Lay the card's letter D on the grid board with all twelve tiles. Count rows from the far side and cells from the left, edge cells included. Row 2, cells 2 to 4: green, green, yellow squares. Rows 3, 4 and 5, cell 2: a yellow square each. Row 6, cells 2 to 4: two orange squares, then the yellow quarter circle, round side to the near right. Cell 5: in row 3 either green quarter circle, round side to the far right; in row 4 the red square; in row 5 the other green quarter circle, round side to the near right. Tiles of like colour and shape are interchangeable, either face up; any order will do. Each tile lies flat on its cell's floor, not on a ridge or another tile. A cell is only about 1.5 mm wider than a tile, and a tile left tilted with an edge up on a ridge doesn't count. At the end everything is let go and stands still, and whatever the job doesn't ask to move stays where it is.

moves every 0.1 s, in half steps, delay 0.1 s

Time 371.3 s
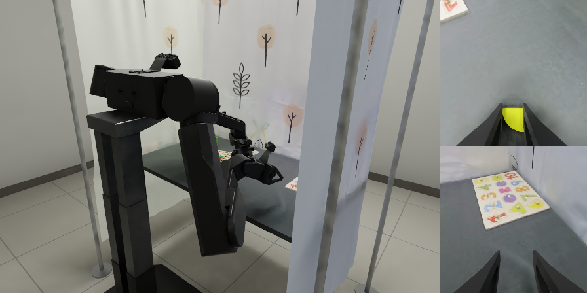C520 R552621496579545541546500411038e505617406 L529643559525569432406501466023e464563572

L515464472472490485500
L513480481483482483500
L515496490494470484500
L507496486494470484500
L508496485497470487500
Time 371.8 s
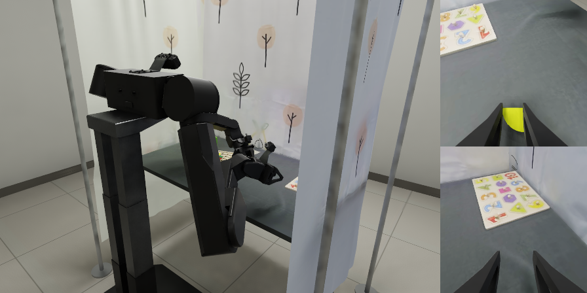C520 R552621496579545541546500411038e505617406 L534639557548556432416508447023e453569580

L515488480501472489500
L516484479502472490500
L510486484502472493500
L505492488503470495500
L504492492502468496500e450552493
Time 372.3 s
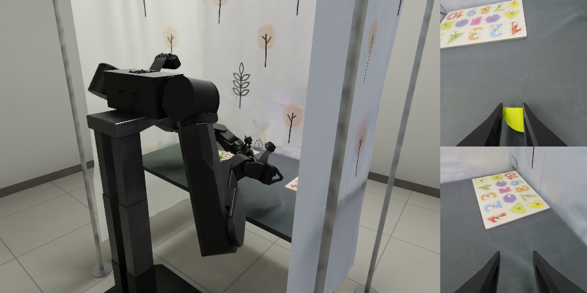C520 R552621496579545541546500411038e505617406 L538639558571555455439515423023e435581584

L502488490500470497500
L502488493500468497500
L500486497500468497500
L497486497499468498500
L496490498497468500500
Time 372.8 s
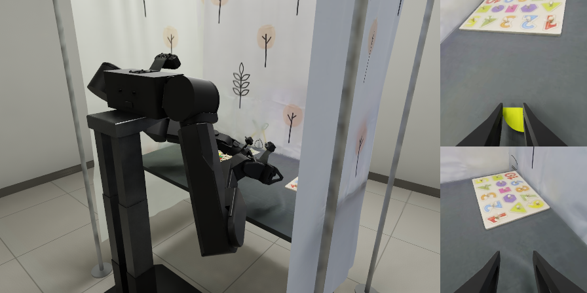C520 R552621496579545541546500411038e505617406 L538639562581556483469518407023e426592581

L496488498497468497500
L494490499497468497500
L495490494496468498500
L496488493496468498500
L503484487495470497500
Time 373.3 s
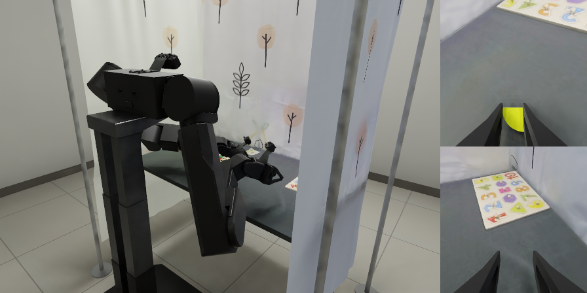C520 R552621496579545541546500411038e505617406 L534640568581558512503516401023e420601576

L506482482493470495500
L503484487493468495500
L499486490493468495500
L499488490493470495500
L499488490493468495500
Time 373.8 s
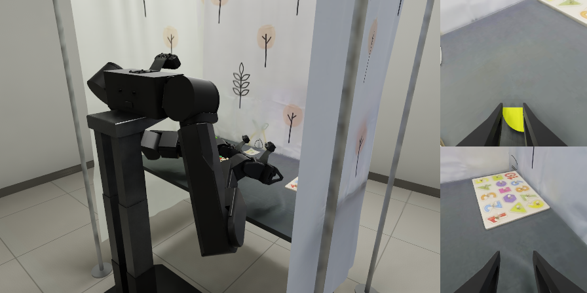C520 R552621496579545541546500411038e505617406 L531640571573559536536512407023e421608568

L498486491493468495500
L498488488492468494500
L497488490494468492500e526524450
L497492490495468494500
L492510484487470500500
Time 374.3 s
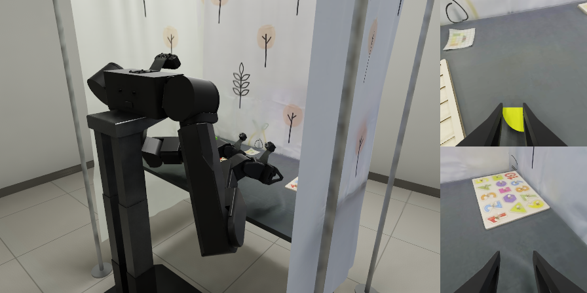C520 R552621496579545541546500411038e505617406 L526638574560558555564507424023e425614559

L489520483482474507500
L494514487490484506500
L502510483491496505500
L500512482491500505500
L500512484491498505500
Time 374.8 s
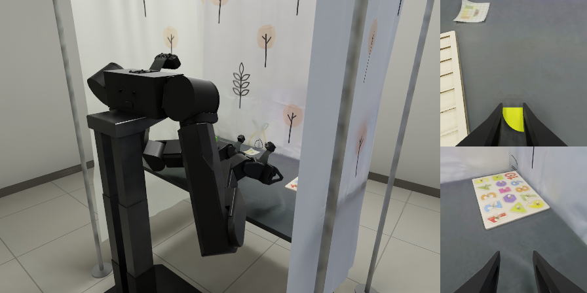C520 R552621496579545541546500411038e505617406 L522642572547567557575503434023e429616553

L500512484491498505500
L503508485493500504500
L504508483491500505500e511492504
L503510482491500505500e512492505
L508500488
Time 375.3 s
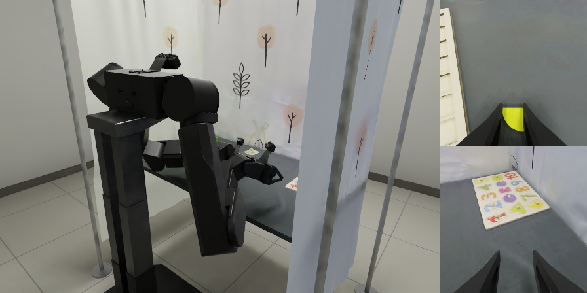C520 R552621496579545541546500411038e505617406 L520646569542574552577501436023e428616553

L509494495
L512494495
L512494495
L512494495
L512494495
L512494495
L509494498
L507494499
L506494498
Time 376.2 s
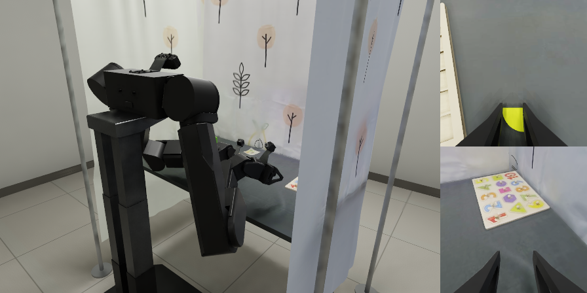C520 R552621496579545541546500411038e505617406 L520646568542575552577502436023e429616553

L506494498
L506494498
L506494498
L507494499
L507494499
L504496499
L504496499
L503496500
L503496500
L503496500
L503496500
L503496500
L503496500
L503496500
L502496499
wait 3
L500500497498500501500
L498504494495500504500
L498504494494500502500
L498504494
